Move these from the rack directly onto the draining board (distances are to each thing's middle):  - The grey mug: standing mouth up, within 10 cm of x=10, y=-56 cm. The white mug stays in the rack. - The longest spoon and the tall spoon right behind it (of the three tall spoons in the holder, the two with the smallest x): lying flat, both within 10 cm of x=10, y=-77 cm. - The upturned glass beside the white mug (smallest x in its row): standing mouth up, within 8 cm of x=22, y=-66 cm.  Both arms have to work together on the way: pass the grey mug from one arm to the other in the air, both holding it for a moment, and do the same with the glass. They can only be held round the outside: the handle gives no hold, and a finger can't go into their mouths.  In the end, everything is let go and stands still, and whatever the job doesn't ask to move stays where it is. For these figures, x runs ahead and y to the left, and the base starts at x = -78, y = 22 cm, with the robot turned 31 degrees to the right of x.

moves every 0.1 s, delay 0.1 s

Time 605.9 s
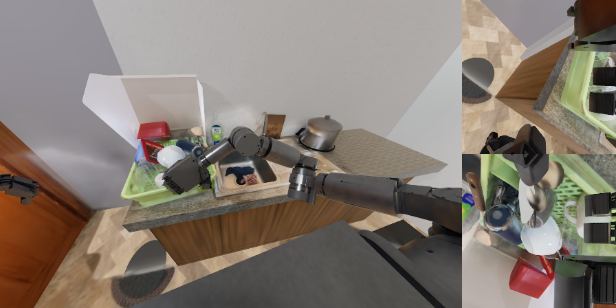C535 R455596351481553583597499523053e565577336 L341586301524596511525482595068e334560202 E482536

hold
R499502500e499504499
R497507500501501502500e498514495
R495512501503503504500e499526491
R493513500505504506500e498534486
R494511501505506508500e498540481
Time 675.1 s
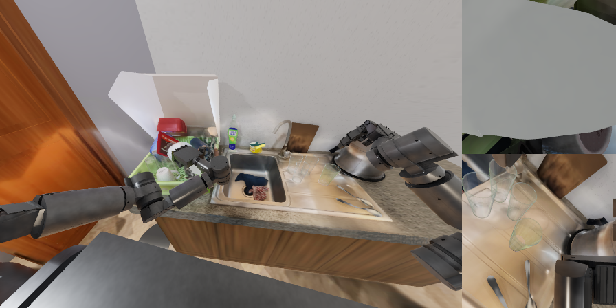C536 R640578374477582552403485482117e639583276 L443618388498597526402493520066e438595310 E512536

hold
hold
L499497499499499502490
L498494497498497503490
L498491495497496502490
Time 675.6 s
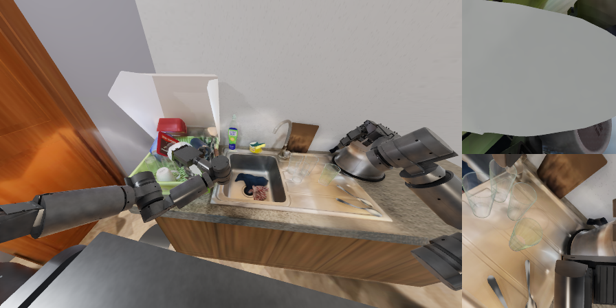C536 R640578373477582552403485482117e639583276 L442617388496597525402491519067e438595310 E512536

L497490494496496502490
L498494497498497502490
hold
hold
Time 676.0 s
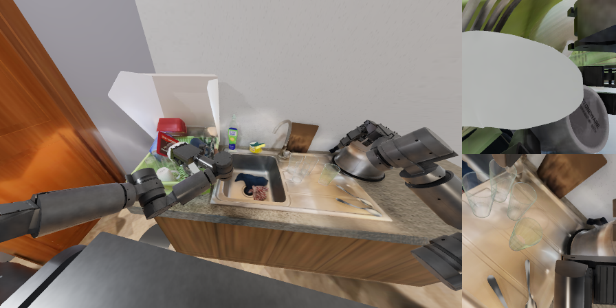C536 R640578374477582552403485482117e639583276 L442614387493597521402489515067e441591311 E512536

hold
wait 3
L499500500
L498500500
L498500500
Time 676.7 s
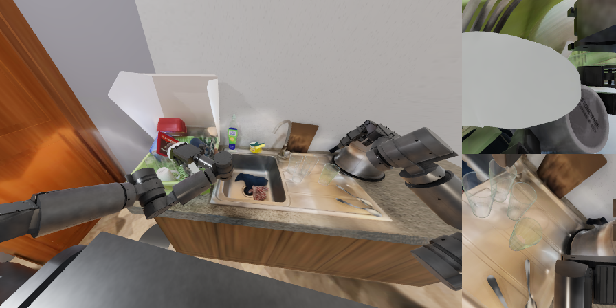C536 R640578374477582552403485482117e639583276 L441614387492597521402489515067e441591311 E512536

L497499500
L498500500
L498500499
L498499498
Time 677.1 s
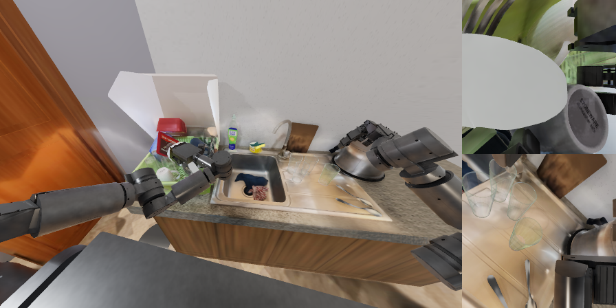C536 R640578374477582552403485482117e639583276 L441613387493597522402489514067e440592311 E512536

L498499498
L498500499
L498500499
L498499498
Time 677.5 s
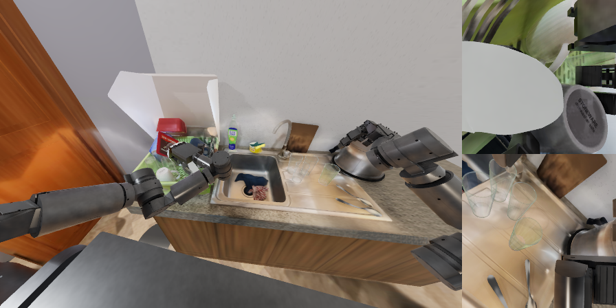C536 R640578373477582552403485482117e639583276 L440613386493597522402490515067e439592311 E512536

L498499498
hold
hold
hold
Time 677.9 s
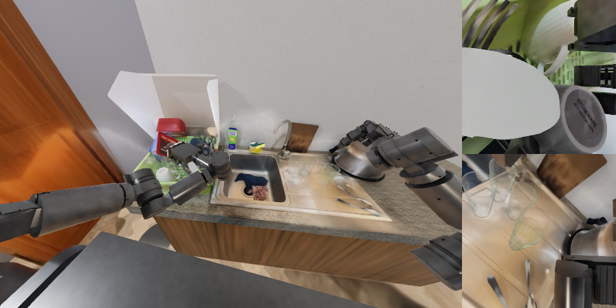C536 R640578374477582552403485482117e639583276 L440612386493597522402490514067e438593312 E512536

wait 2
L499500498
L498499498
L498499498
L498500498
L498500498499499500490
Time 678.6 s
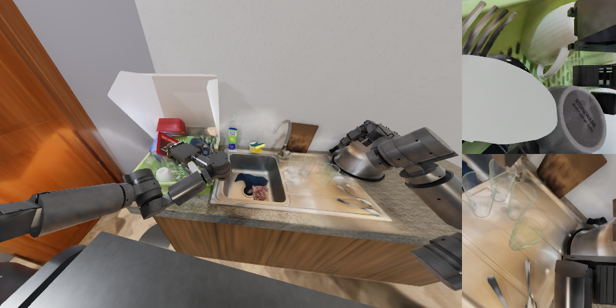C536 R640578374477582552403485482117e639583276 L439612385493597522402490515067e437593312 E512536

L498500497
L498499497
L498499498500499500490
L498500498e504503496
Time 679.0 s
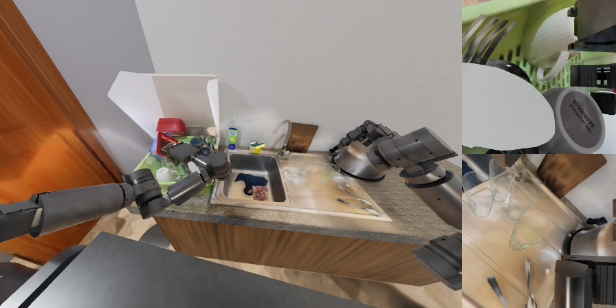C536 R640578373477582552403485482117e639583276 L439612384493597522401490514067e437594312 E512536

L498500498e503504496
L499500498499499501490
L499500497
L499500498500499500460
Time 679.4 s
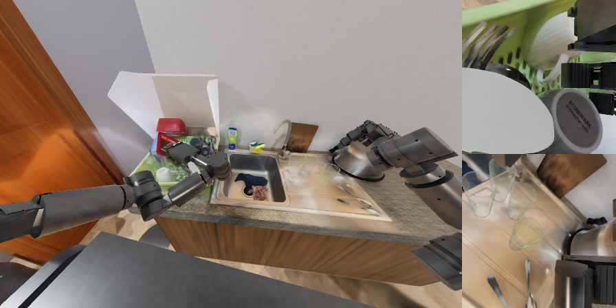C536 R640578374477582552403485482117e639583276 L438611383492597521401489512050e437595311 E512536

L500500500501500499468
L500499501500500500469
L500500501500500500473
L500500500501500500474
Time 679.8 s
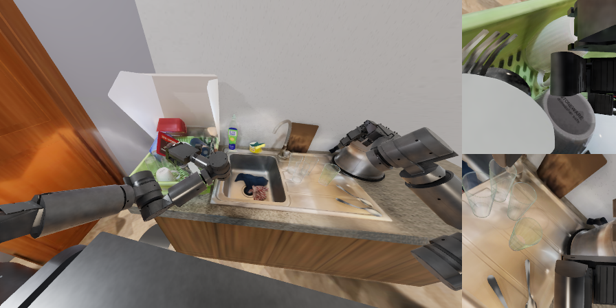C536 R640578374477582552403485482117e639583276 L438611383491597521401489512032e438595311 E512536

L500500500501500500474
L500500500500500500474
hold
L500498498493500504490
L499495496486500508490
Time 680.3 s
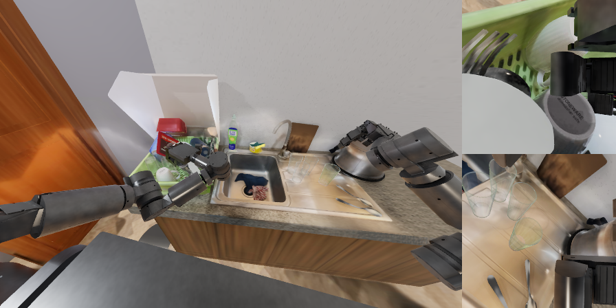C536 R640578374477582552403484482117e639583276 L438611383490598519401488512032e438594311 E512536

L500493497486501508490
L501491498487501507477
L501495499493500504481
hold
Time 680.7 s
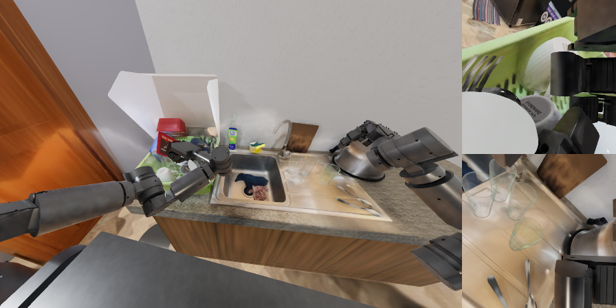C536 R640578374477582552403485482117e639583276 L436608381478598499403478515000e440590312 E512536

hold
hold
hold
hold
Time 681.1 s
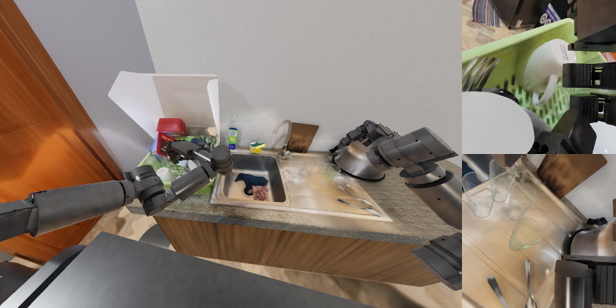C536 R640578374477582552403484482117e639583276 L436608382478597499404478515000e440589312 E512536

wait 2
L500494501502502498514
L501488501505504495512
L501487501506505494508
L500490501504504496500
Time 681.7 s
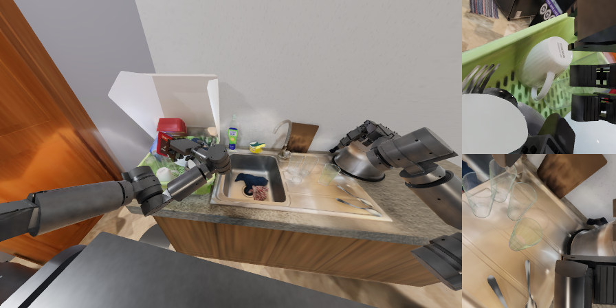C536 R640578374477582552403485482117e639583276 L438604382483598505403483518011e437591313 E512536

L502490503504504496532
L503489504505504495532
L504488505505505494512
L503491504504504496500e496506499
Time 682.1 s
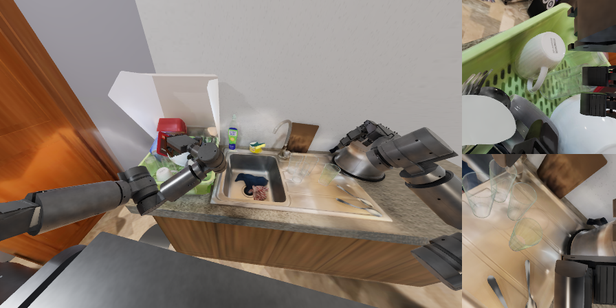C536 R640578374477582552403485482117e639583276 L439600383491599513404488524042e433593314 E512536

L503492504504503496532e497506498
L504491505505505494532
L505489506506505494512
L504493504504503496500
